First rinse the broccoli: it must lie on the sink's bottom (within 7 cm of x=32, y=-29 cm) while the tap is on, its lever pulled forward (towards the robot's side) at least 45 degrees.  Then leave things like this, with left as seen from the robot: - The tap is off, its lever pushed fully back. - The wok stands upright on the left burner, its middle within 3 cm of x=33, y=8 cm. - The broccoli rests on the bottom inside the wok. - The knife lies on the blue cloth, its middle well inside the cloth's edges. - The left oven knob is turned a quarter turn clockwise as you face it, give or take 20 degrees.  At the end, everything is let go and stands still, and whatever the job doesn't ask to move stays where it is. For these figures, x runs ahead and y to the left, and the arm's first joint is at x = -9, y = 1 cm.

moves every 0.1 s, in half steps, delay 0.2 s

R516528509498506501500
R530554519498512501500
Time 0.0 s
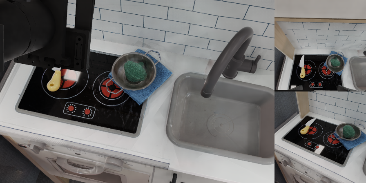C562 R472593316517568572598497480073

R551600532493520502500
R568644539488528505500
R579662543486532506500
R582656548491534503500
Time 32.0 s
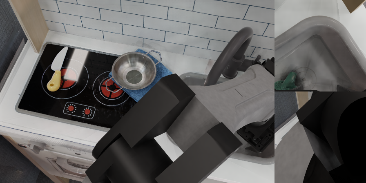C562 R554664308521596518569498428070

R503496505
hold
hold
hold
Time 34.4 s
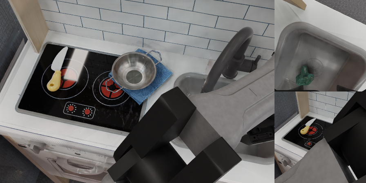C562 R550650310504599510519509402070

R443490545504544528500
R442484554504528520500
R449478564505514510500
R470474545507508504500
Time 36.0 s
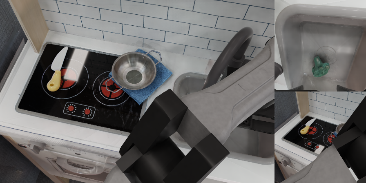C562 R542649320490599512487511401070

R494500500498492491500
R490502499495484482500
R491522502494482479500
R506532516500482473500
R519542527506486475500
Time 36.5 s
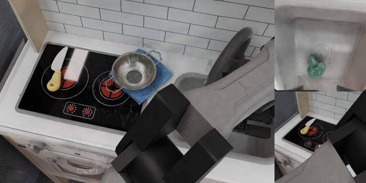C562 R538653317488599507489506401070

R522552523504492480500
R526540518505494483500
R521536513502496486500
R509534505498496493500
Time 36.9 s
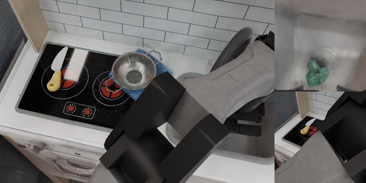C562 R538658320494599509494508401070

R504528501497496495500
R500524500497496497500
R499524498496496499500
R497524497496496499500
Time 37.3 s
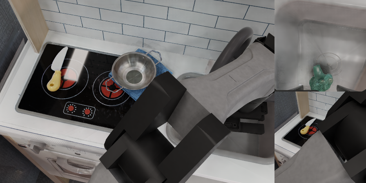C562 R541659322499599511494511401070

R495524496496496499500
R495522496496496501500
R495518496
R497510497
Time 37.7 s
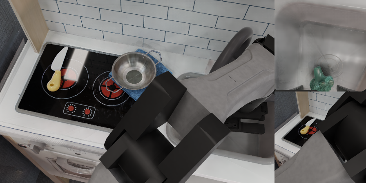C562 R540661321499599510495510401070

hold
R504490501
R504490501
R503490503
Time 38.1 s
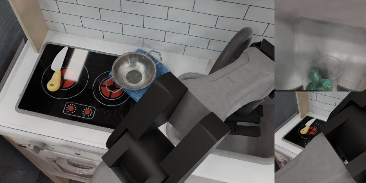C562 R539664321498600509496508400070

R503490503
R503490503
R503490503
R503490503
R503490503
R502492501
R500494500
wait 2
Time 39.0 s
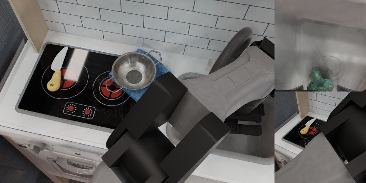C562 R540663321498600509497509400070

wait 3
R500498500501500498495
R501498498501500498495
R500498500501500498489
R504496501501500498489
R505498504501500498489
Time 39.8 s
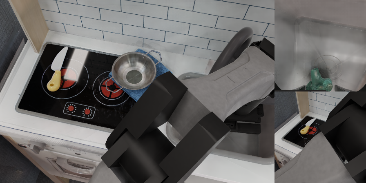C562 R539663321498600509496508400062

R505498504501500498489
R503498503501500498489
R503498503501500498489
R503498503501500498489
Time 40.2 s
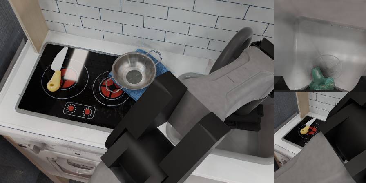C562 R539663321498600508496508400044

R503498503501500498495
R503498503501500498489
R503498503501500498495
R501498502502500501495
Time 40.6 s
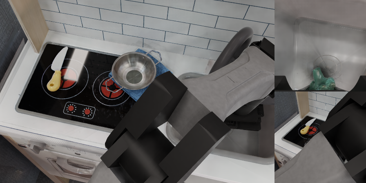C562 R540663321498600508496508400042

R500482500502500501495
R499466498500500500505
R497454495
R498442493
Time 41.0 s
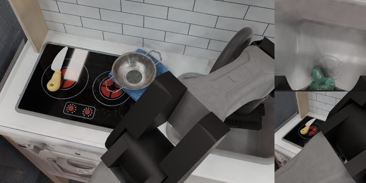C562 R540662321499600509497509400042

R499436477
R500436458
R500438446496500505500
R504442437496500507500
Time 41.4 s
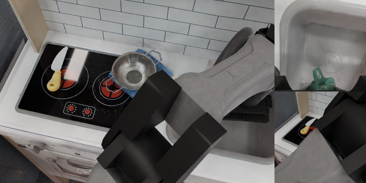C562 R541654322501599511497511401042

R505442401495500509500
R503440373493498510500
R471444389499482496500
R443452420506464479500
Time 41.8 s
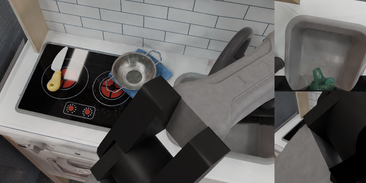C562 R544642313503599511496511401042

R409466469513446464500
R405472517521436452500
R418482551525434445500
R427490562526436443500
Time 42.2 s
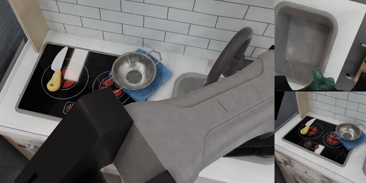C562 R530632298511598515516514402042

R438496575526440443500
R440500582525442445500
R442502597523444444500
R442504608523444444500
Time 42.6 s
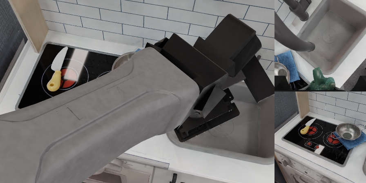C562 R514628307528589535552517416042

R448504612523446444500
R452506611522448446500
R466504592519456451500
R474504578516464459500
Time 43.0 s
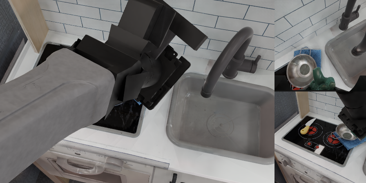C562 R502628322534577554576511436042

R491510550511476470500
R499522525504486480500
R503536505495494490500
R502544494490498497500
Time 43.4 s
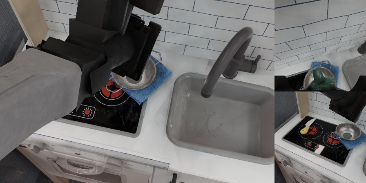C562 R497624335537562569588501452042

R498546491489498501500
R497548489489498501500
R497550489487498502500
R497550489487498502500
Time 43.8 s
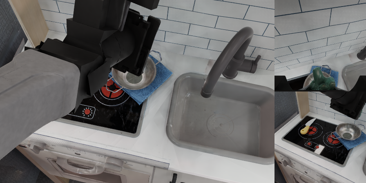C562 R498623336538559571588499453042

R495548488487500502500
R495532488491500502500
R497512495
hold
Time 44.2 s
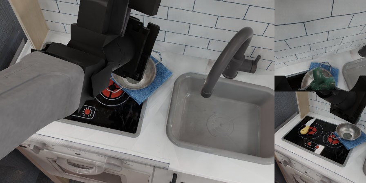C562 R498629335537563568589497454042

R501496502
R501496502
R501496502
R501496502
R501496502
R501496502
R501496502
R501496502
R501496502
R499496502
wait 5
R501518504494500505500
R502540509488500507500
R502564513482500511500
R499582510477500514500
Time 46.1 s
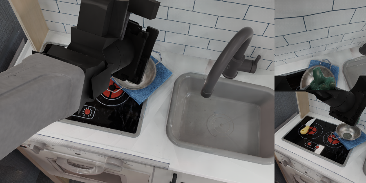C562 R498630336537564567589497454042

R496572501479500513500
R493556496484500510500
R492530493491500508500
R495514496496500505500
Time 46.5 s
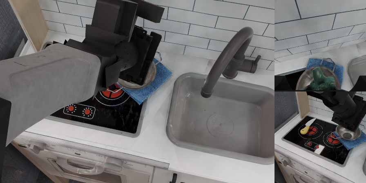C562 R499641337535571561589496455042

R494508498
R494508498496500505500
R494508498496500505500
R494508498496500505500
R495510496
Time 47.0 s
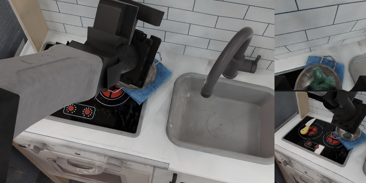C562 R498642337534572560589496455042

R493510494
R495508494
R497504497
hold
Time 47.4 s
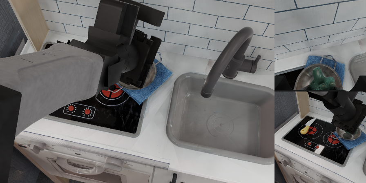C562 R498643337534573559589496454042

hold
hold
R502500501502500501520
R501500502502500501520
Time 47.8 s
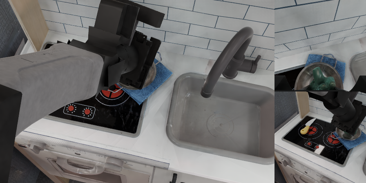C562 R498643336533574559589496454042

R502500501500500500514
hold
hold
hold
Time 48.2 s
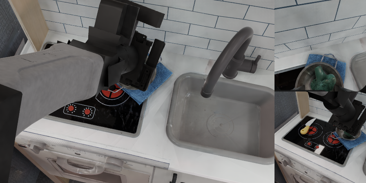C562 R498643337533574559589497454062

hold
R499474498
R498450493
R476432474498496499500
R454416457498494501500
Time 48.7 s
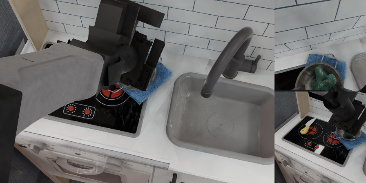C562 R498643337533574558589497454062

R405428448487480502500
R362458446475468507500
R332500447461460511495
R326524448452458513495
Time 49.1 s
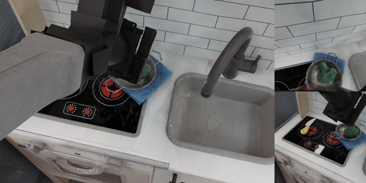C562 R490631334529575560591497460062

R346526458457464510489
R364528472464472510492
R406530474470482508491
R440526476475490505500
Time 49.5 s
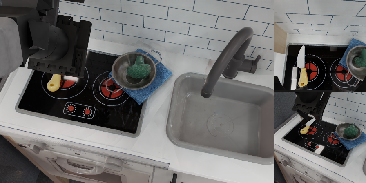C562 R462632330512586550599496484047

R473512479485496502500
R491502487492500500500
R498498491
R500498494
